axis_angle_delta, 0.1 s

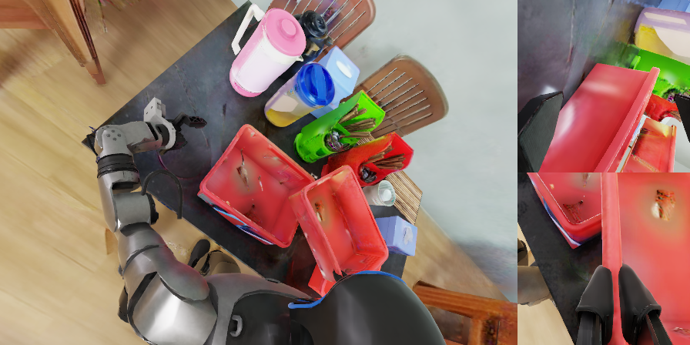R 96 -279 208, 62 45 -64, 65 -76 10, 3. L 346 146 104, 55 -68 -48, 44 -25 86, 81. Camera 68 234 713, 34 -40 -85, 20 -85 49

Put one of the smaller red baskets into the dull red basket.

right position: 2.9 4.9 0.3; rotation: 0.01 -0.04 1.00 14.9; gripper: 0.0
left rotation: -0.94 -0.32 0.08 0.1; gripper: 8.2
